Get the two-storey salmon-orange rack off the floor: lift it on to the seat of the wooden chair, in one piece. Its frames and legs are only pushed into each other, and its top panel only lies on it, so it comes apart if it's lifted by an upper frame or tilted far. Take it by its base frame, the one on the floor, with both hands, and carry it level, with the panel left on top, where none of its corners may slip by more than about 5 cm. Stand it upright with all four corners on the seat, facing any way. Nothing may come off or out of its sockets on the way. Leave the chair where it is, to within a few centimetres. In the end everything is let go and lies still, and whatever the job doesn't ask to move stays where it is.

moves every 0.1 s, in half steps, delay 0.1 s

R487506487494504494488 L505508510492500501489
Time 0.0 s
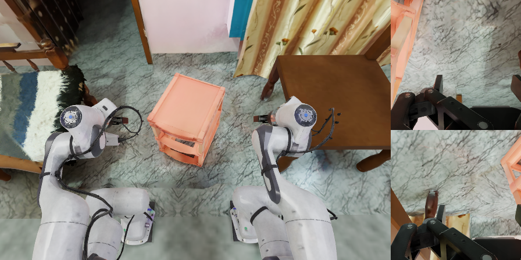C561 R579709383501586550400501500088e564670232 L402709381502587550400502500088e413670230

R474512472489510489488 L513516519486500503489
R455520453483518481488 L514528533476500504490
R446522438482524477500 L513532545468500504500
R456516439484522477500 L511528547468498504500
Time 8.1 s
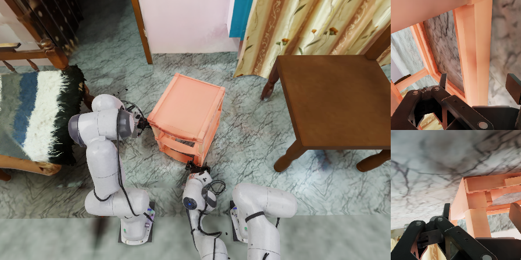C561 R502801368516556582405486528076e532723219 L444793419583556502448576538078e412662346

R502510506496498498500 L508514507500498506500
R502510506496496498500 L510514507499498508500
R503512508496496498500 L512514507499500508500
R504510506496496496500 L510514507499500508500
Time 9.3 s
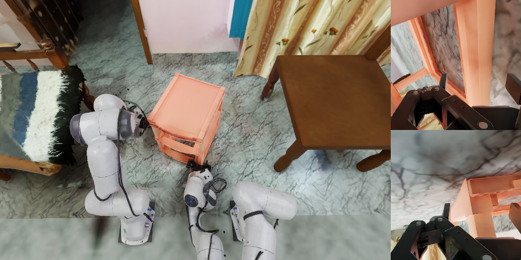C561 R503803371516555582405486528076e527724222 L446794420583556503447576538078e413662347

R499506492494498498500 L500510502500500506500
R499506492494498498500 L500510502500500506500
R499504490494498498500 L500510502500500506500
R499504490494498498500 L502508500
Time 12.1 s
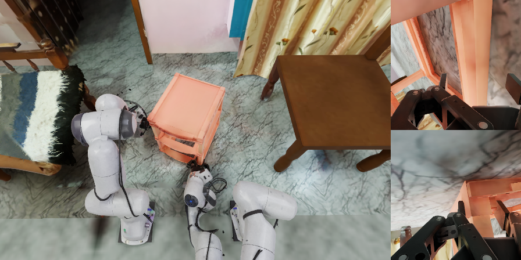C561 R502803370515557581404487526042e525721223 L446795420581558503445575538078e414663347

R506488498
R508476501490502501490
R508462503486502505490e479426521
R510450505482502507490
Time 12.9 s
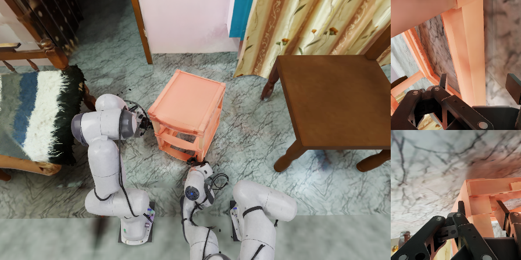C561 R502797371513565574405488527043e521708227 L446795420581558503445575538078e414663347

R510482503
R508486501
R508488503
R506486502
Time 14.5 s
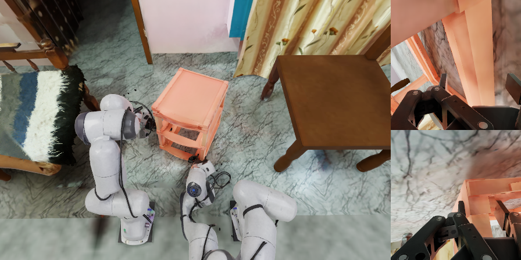C561 R504794371513567573405488529042e520702229 L454797419581558501446575538078e417663347

R494496500 L519516491
R494496500 L516516493
R494496500 L518518493
R494496502 L518520493
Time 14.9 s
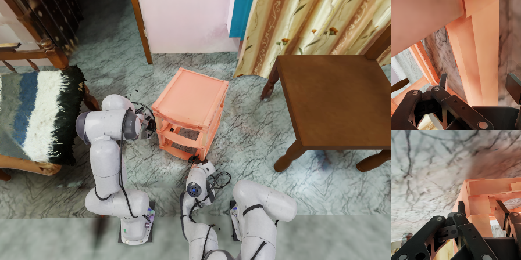C561 R504794371513567573405488529042e520702229 L456798417581558501446576537078e418663347

R492498501 L516518495
R492498501 L512516497
R492498501 L508516499
R492498501 L506514500
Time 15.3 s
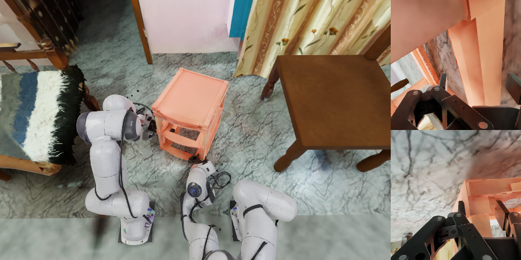C561 R504794371513567573405488528042e520702229 L458798417581558501445576536078e418663347

R492498501 L504514498
R492498501 L502512500
R492498501 L502512500
R492498501 L502510500
R492498501 L502510500
R492500501 L502510500
R492500501 L502510500
R494500502 L502510500
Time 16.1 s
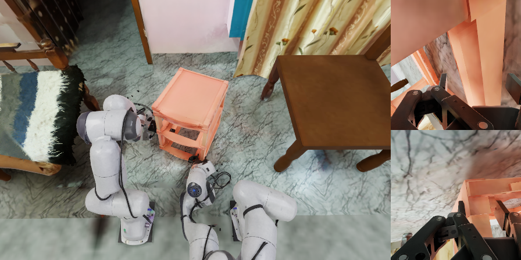C561 R504794371513567573405487528042e521702228 L458799417581558501445575536078e418663347

R494500502 L502510500
R494500504 L502508502
R494500504 L500506502
R494500504 L500504504
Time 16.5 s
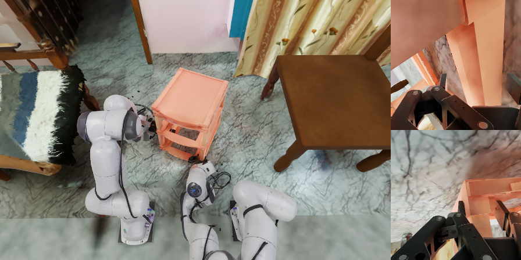C561 R504794371513567573405487528042e521702228 L459800416581559502445575537078e418663348

R494500504 L498500504
R494500504 L498500504
R496500504 L498500504
R496500504 L498500504
R496500504 L498500504
R496500504 L498500504
R496500504 L498500504
R496500502 L498500504
R496500502 L500498504
R496500502 L500498504
R496500502 L502498504
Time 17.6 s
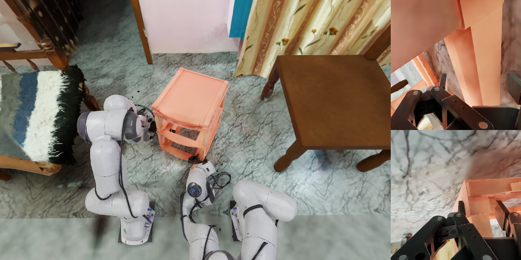C561 R504794371512567573405487529042e521703228 L458800416581558502445575537078e418663348

R496500502 L502498504
R496500502 L502498504
L502500504
hold
hold
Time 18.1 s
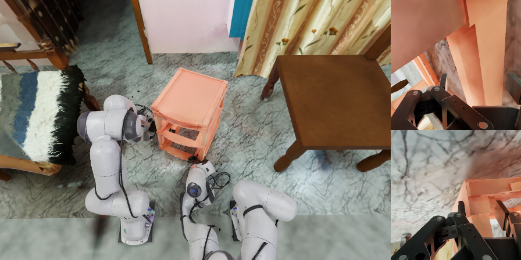C561 R503794371512567573405487528042e521703228 L459800416581558502445575538078e418663348

hold
hold
hold
L500500502500500500460
L500498500500500500460
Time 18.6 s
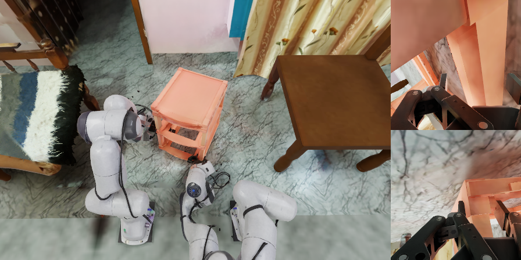C561 R503794371512567573405486528042e521703228 L459800417581558502445575538078e418663348

L500498500500500500460
L502496498498502500460
L506494494498502498460
R504498500 L506494494498502498460
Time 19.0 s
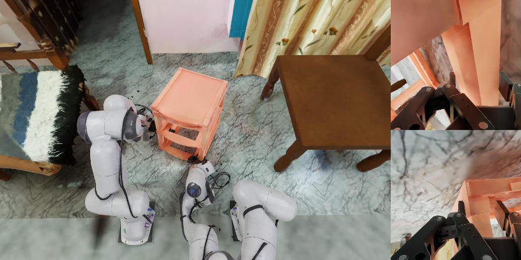C561 R503794371512567573405486528042e521703228 L458801417581559503444574537057e418664348

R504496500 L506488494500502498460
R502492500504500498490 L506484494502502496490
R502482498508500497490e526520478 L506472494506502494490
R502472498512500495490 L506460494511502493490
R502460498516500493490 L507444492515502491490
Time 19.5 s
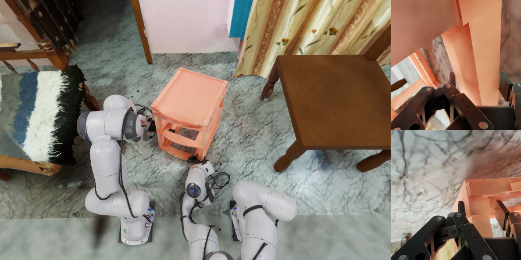C561 R502794371513567574405486529042e522704227 L458800417581559503445574538057e418663348

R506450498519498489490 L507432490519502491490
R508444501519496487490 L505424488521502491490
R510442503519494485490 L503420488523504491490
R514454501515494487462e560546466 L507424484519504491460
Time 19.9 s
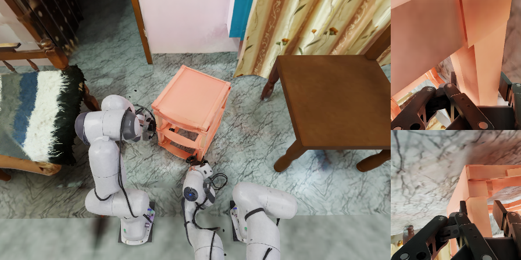C561 R501789371514561578406484529033e528710222 L457797419582556507446574541053e417662347

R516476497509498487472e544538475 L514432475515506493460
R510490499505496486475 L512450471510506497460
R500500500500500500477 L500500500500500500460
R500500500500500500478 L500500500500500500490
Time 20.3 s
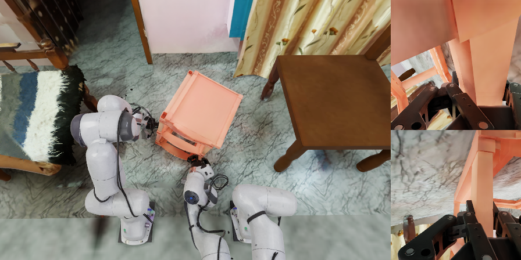C561 R502784370514556581406482529022e536715218 L456791420584554510447573543050e416659344

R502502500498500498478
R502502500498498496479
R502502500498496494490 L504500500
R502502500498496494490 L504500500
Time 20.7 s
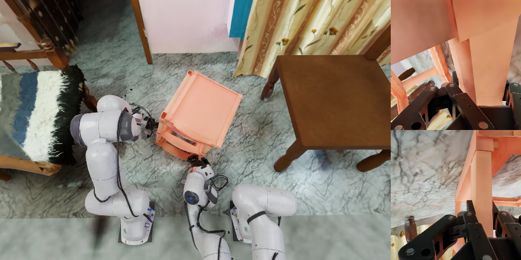C561 R502784370514556582407480530021e536716218 L456791420584554510447573543050e416659344

R500502500498496494540 L504500500500502500516
R500504500498496494540 L504500500500502500516
R498508502498496494540 L502502500502502502516
R500520500496498494540 L500504502502502502512
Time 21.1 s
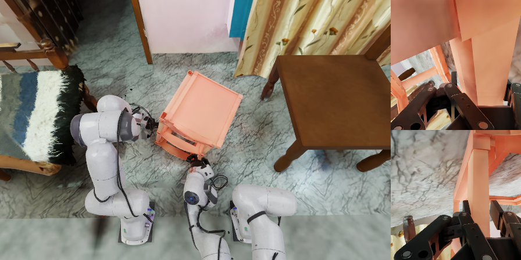C561 R501783371513555582407478529038e536716218 L456792420584554510447573543060e416660344

R500542502495500492532 L494508502504502506500
R498560504495500492519 L490510503503504508500
R495580512495500492506 L486516503505504510500
R497590518497502492500 L484518503507506513500
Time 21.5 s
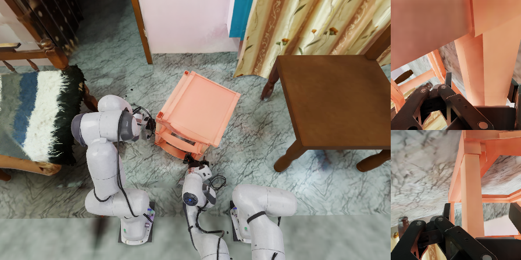C561 R497784370510555583406477526076e535717218 L455794421582556511446571544066e416660345

R505580518497502492500e440532526 L488514501505506510500
R509574519497502492500 L490512501503506510500
R511568517494502494500 L492508499503506508500
R511564511494502494500 L492506499503506508500
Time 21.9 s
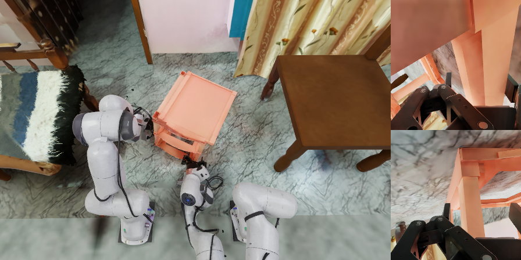C561 R495792373510553584406477526076e529722221 L453797421580559511443568547066e416661346

R514560507493500491500 L492504497503506508500
R514556505493500491500e456496525 L492502497502506506500
R516552505493500491500 L494500498502506506500
R518552503493500491500 L494500498502506506500
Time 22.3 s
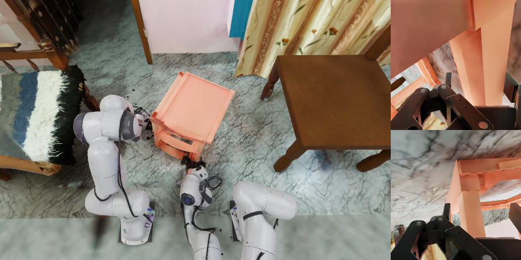C561 R493796374510553584406476525076e525725223 L452799422578561512442565548066e416662346

R518550503491502491500 L494498498502506506500
R518548501491502491500 L494498496502506506500
R518546501493500491500e462482526 L494496496502506506500
R518542499493500491500e464482522 L496496496502506504500
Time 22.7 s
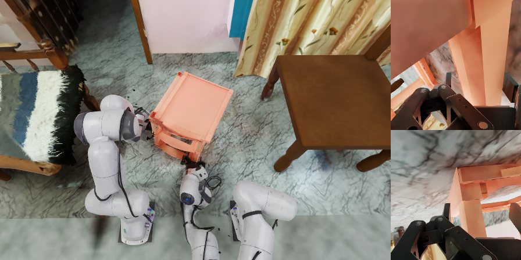C561 R493798375510553584406476526076e522725224 L452800422577562512441564549066e416662347

R520540497493500491500 L498494496500506504500
R520536493491502491500 L498492496
R521534491488502493500 L498492496
R521532489488502493500 L498490496
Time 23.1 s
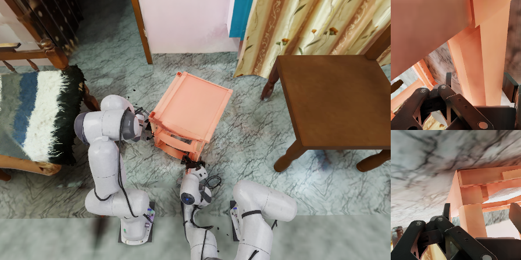C561 R493799376510552585406476525076e521726225 L451800422577563512440563550066e417662347

R521532489488502493500 L498490496
R521532489488502493500 L498490496
R521532489488502493500 L498490496
R521532489488502493500 L498490496
R517530489490500493500 L498490496
R511522489490500495500 L500490496
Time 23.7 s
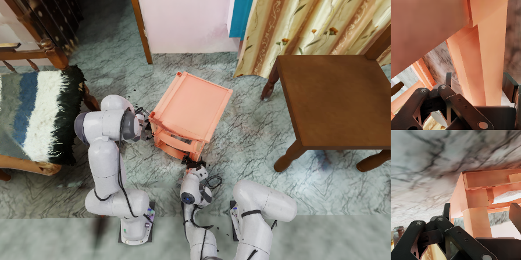C561 R495801376511552585406478526076e520725226 L451801422576564511441562551066e417662347

R505514488492500497500 L500490496
R501508488494500500500 L500490496
R501504488 L500490496
R501504490 L500490496
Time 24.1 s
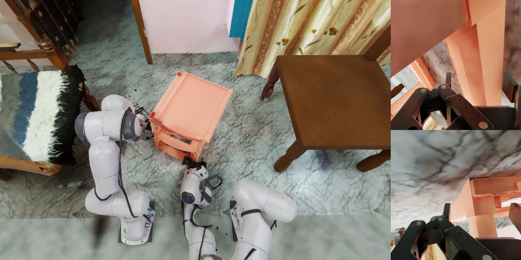C561 R495803376512554584406480526076e518725227 L451801422576564510441562552066e417662347

R501502490 L500490496
R501502490 L500490496
R501502490 L500490496
R501502490 L500492496
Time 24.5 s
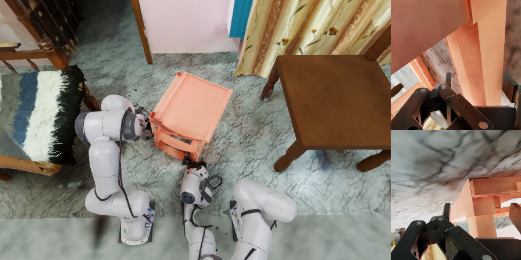C561 R495803376512554583406480526076e518724227 L451800422576564510440562551066e417662347

R501502490 L500494494
R501502490 L502496494
R503502490 L502498494
R503502492 L503498492
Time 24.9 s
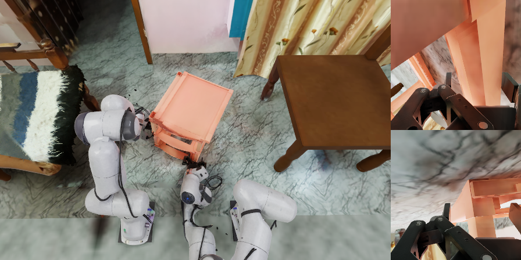C561 R495803376512554583406480526076e518724227 L451800422576564510440562551066e417662346

R504500496 L503498492
R506498498 L503498492
R506496500 L503498492
R506496502 L503498492
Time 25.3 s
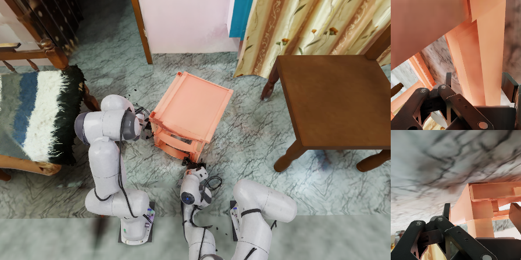C561 R495804375511555583406480526076e518723227 L451800422576564510440562551066e417662346

R508496503 L503498492
R508496503 L503498492
R508496503 L502500494
R508496503
R508496501
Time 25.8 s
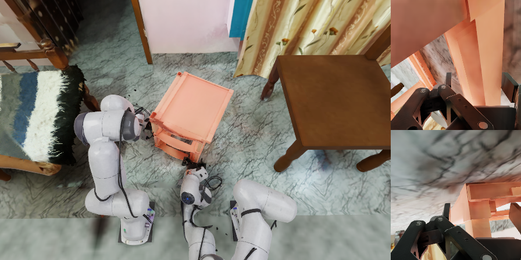C561 R495804375511555583406480526076e518723227 L451799421576564510441563550066e417661346

R506496500
R506498500
R504498500
R504498500
R504498498500500500460 L500502502502500498460
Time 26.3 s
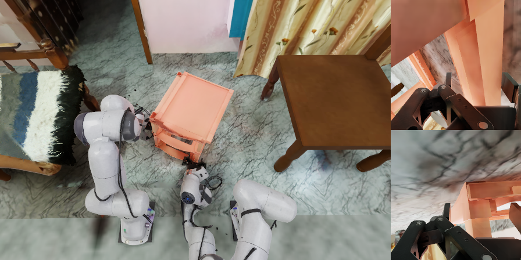C561 R495804375512555583406480526076e518723227 L451799421576564510441563550066e417661346

R504498498500500500460 L500502502502500498460
R504498498500500500460 L500502502502500498460
R506502498498502498460 L502500500502500498460
R500502494498500498460e502492498 L506500498502500498460
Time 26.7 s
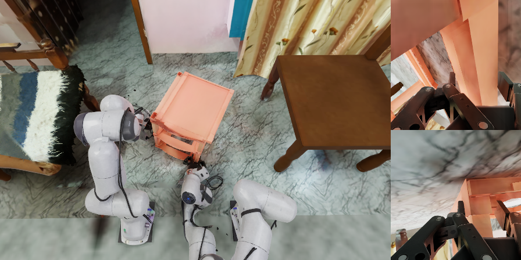C561 R496803375511555583406480526043e518722227 L450799422576564510440563550057e417661346

R500502494498500498460 L506500500502500498460
R500498494498500498460 L506498500
R500492494498500496490 L506496500502502496490
R500478494499500492490 L506488500501502492490
R498464496497500488490 L506482500501502488490
